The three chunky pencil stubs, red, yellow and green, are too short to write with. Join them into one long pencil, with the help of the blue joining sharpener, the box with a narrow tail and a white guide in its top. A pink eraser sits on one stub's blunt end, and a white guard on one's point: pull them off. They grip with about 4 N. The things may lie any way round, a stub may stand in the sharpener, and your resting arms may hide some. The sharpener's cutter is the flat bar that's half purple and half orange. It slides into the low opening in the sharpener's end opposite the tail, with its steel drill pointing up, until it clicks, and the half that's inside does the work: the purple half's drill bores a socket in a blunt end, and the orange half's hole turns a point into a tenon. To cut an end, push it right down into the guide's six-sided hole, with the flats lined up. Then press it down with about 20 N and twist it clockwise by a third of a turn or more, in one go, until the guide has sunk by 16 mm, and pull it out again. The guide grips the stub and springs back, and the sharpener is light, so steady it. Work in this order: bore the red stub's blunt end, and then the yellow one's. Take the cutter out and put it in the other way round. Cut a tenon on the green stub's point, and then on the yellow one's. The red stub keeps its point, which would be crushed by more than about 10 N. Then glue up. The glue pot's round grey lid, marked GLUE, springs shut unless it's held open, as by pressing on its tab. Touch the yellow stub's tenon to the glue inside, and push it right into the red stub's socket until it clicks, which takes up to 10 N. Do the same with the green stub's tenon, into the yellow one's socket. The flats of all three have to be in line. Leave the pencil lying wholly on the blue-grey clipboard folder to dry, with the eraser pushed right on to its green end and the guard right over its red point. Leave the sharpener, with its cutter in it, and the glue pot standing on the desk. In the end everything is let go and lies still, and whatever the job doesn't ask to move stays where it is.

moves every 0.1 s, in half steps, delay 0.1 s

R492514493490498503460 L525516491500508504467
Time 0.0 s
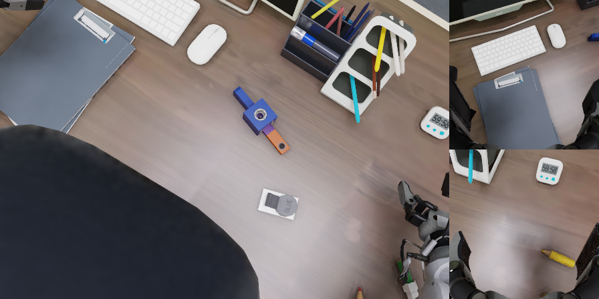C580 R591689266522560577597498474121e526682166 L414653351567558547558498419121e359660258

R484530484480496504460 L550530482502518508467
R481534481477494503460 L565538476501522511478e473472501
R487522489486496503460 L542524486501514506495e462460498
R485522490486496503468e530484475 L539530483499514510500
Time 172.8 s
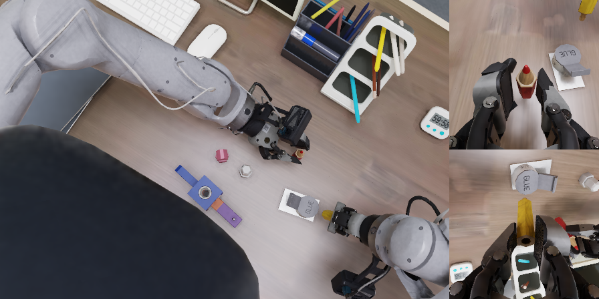C580 R549704251475595519410470532019e579594180 L535713284579542456451500413021e435623312

L438464507498492501490e427468528
L429474507499490503490e419476526
L430476506500490500490
L428478502499490498490
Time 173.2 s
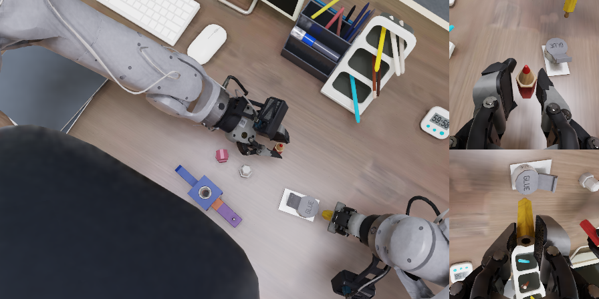C580 R549704251475595519410470532019e579594180 L523705286582543461457500410021e422616317

L422486503498490501490
L453492501498494501490
L455490501498494501490e448494501
L440488503500492500490
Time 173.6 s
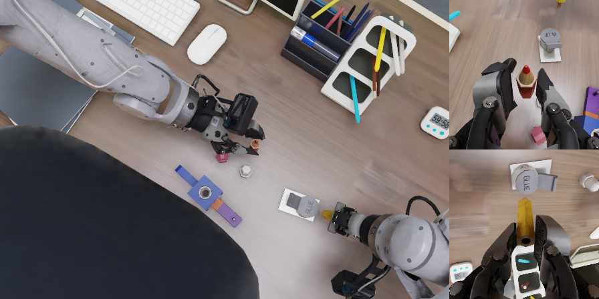C580 R549704251475595519410470532019e579594180 L511703287584542466462500408021e410612319

L426486506498488501490
L454492500498492501490
L455490501498494501490
L440486503500492500490
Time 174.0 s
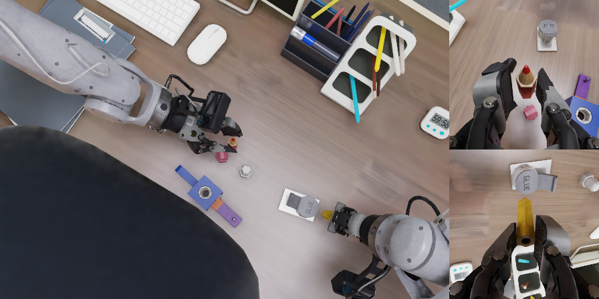C580 R549704251475595519410470532019e579594180 L500700288586542471468500405021e398610318

L424488507500488500490e409490479
L453492501498494501490e440498485
L484498500459478513490
L500500496421462522490
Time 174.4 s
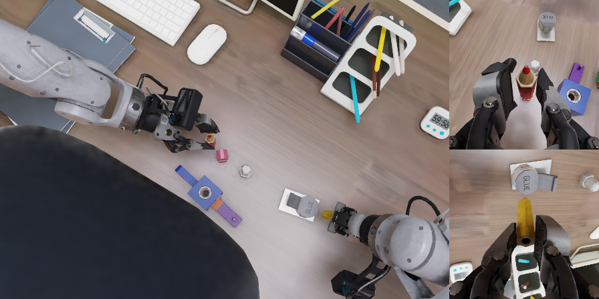C580 R549704251475595519410470532019e579594180 L489698289587542475475494403021e386609315

L501500497407454525490
L499500498407454525490e467528486
R482482517500500509490 L500500500417460522490e467526486
R464464533502498520490 L500498500426464519490
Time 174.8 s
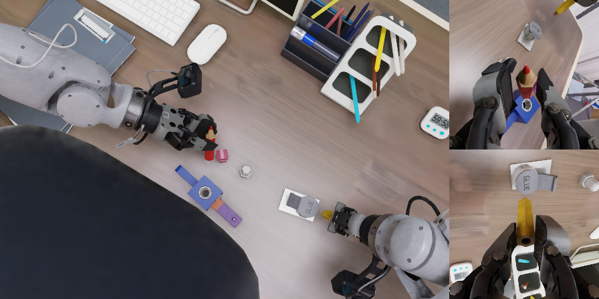C580 R548704252474595519411469532019e579594180 L489698289587542475510435425021e382612314

R462460539502496520490 L500500500441472516490
R464462538502496520490 L499500498441472516490
R460460540503496521490 L499502498433468518490
R464462538502496520490 L498500496439472517490e481518490
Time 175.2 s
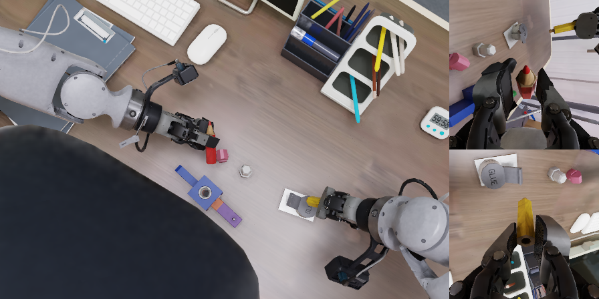C580 R540696259459589519416455530019e579593184 L489698289587542475533412467021e380614313

R464462538502496520490 L501500497441472516490e478520489
R460460540503496521490 L502498499434466517490
R463464536502496520490 L500500496441470516490
R463464536502496520490 L499498494438472515490
